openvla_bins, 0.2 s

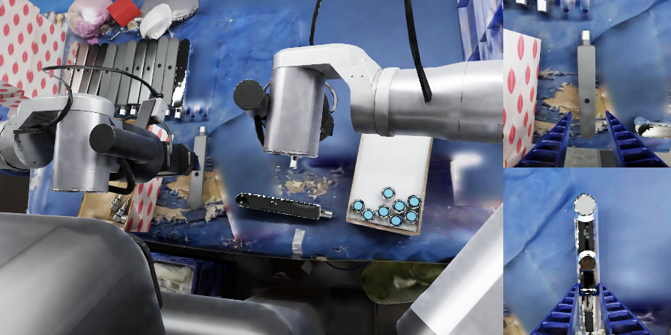R 95 -77 697, 15 -7 99, 98 16 -13, 29. L -132 1 708, 29 7 96, 96 -7 -28, 47. Camera 707, -29 -21 -93

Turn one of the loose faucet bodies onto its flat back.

138 131 121 118 147 106 0 128 128 128 128 128 128 119
